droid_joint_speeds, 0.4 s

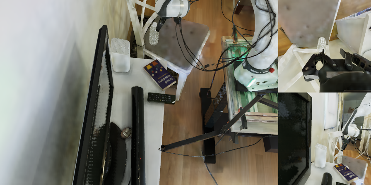R joints -45 46 6 -115 34 172 -52, 457 -398 80, 24 -2 -97, 35 93 7, 68. Camera 520 712 1296, 3 -46 -89, -100 -7 1

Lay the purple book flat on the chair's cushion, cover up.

[-0.34, -0.10, 0.38, -0.38, 0.14, 0.17, -0.18, 0.17]
